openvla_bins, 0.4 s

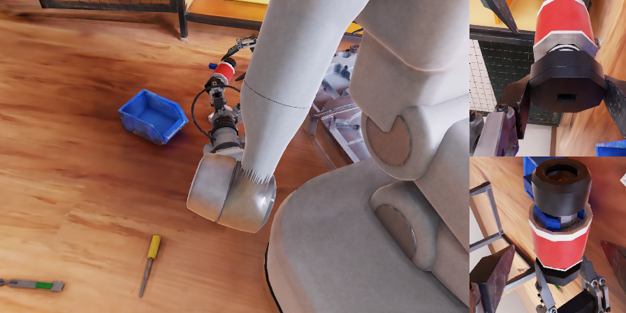R -12 -248 1100, -84 47 29, 54 65 53, 73. L -55 -197 1086, -16 -77 62, 10 61 79, 52. Camera 867, 0 -66 -75

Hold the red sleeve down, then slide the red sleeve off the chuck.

118 134 132 128 129 128 185 128 128 128 128 128 128 28
